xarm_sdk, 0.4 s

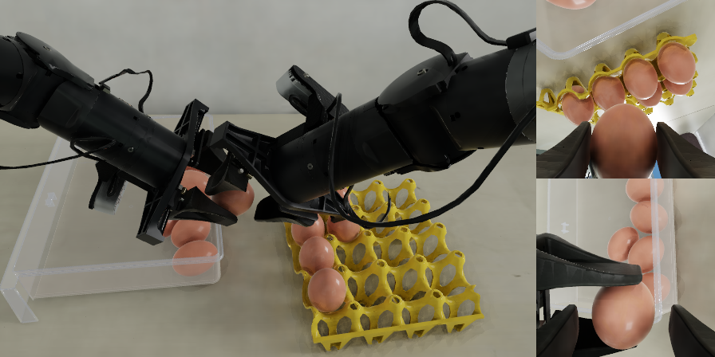R 347 26 143, 33 65 -68, 7 -74 -67, 60. L 357 42 132, 6 -73 -68, 94 -19 29, 42. Camera 14 3 457, 75 -1 -66, -1 -100 1
right.set_servo_cartesian([347.1, 25.8, 143.3, -135.4, -16.6, -10.5])
right.set_gripper_position(516)
left.set_servo_cartesian([356.9, 41.6, 131.8, 156.7, 42.6, 62.0])
left.set_gripper_position(359)

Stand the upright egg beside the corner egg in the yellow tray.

right.set_servo_cartesian([354.9, 36.3, 134.7, -135.2, -16.8, -10.6])
right.set_gripper_position(468)
left.set_servo_cartesian([356.9, 41.6, 131.8, 156.6, 42.6, 62.1])
left.set_gripper_position(307)
